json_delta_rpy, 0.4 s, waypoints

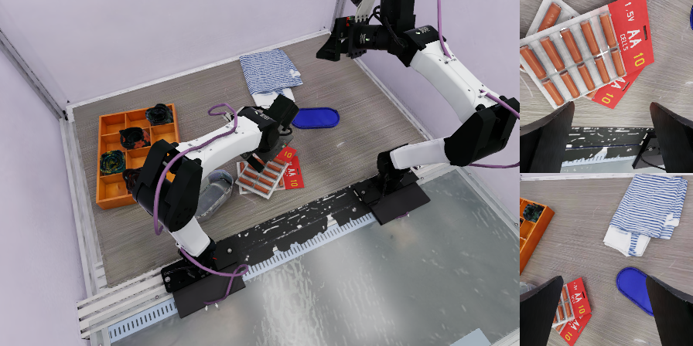R 324 -237 306, 83 39 -40, 28 -91 -31, 90. L 185 9 128, 48 -15 -87, 31 -89 33, 84. Camera -265 248 873, 47 -21 -86, -42 -91 0

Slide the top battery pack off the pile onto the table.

{"left": {"position": {"x": -6.5, "y": 2.4, "z": -59.3}, "rotation": {"roll": 16.9, "pitch": 12.7, "yaw": 18.9}}}
